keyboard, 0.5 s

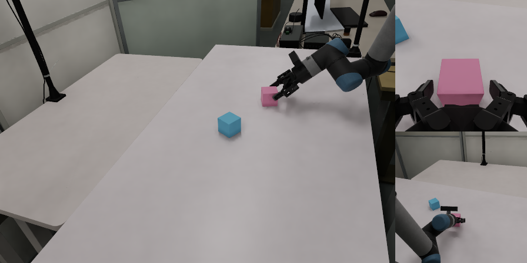R 259 600 1073, -79 62 5, 7 1 100, 85. Camera 647, -5 58 81, 100 8 0

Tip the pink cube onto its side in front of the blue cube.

> a2 f3
